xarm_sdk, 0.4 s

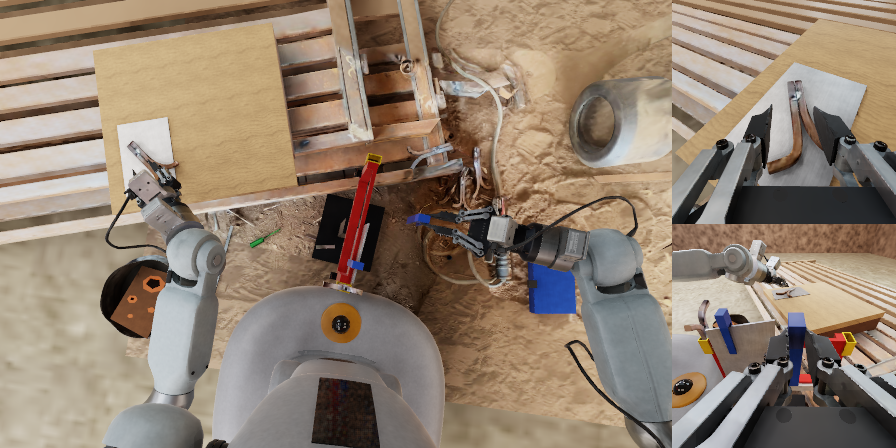R 347 -115 510, 10 97 -21, 99 -10 1, 14. L 396 489 357, 56 67 -48, 75 -66 -5, 38. Camera 258 37 1233, 8 1 -100, 13 -99 0
right.set_servo_cartesian([347.0, -115.0, 509.6, 178.5, -78.1, 85.5])
right.set_gripper_position(129)
left.set_servo_cartesian([395.8, 489.2, 356.9, -173.9, -61.2, 43.0])
left.set_gripper_position(347)

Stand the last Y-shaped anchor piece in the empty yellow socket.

right.set_servo_cartesian([347.0, -115.1, 509.6, 178.9, -78.1, 85.0])
right.set_gripper_position(0)
left.set_servo_cartesian([409.1, 489.2, 356.2, -177.4, -60.6, 48.4])
left.set_gripper_position(357)
